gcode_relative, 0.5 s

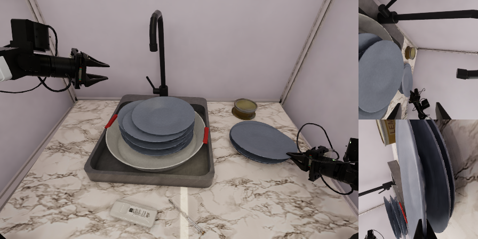R 324 -399 69, 76 49 -43, -44 -11 -89, 3. L 454 237 311, 54 -77 -34, 19 -29 94, 38. Camera -79 1 563, 77 -1 -64, 0 -100 2

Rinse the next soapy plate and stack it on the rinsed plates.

T1 G91 G1 X0.2 Y0.0 Z-27.4 A0.0 B0.1 C0.2 S0.0
T2 G91 G1 X0.2 Y1.1 Z0.0 A0.0 B-0.1 C0.1 S38.1
